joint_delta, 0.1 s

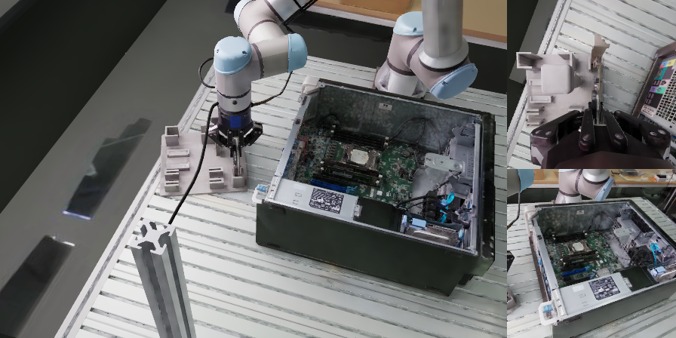R joints 38 -70 106 -125 -92 -74, 445 -362 71, -5 -1 -100, -38 92 1, 16. Camera 1239 -78 998, -62 -19 -76, -30 95 1

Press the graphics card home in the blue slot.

R501501497502500501484
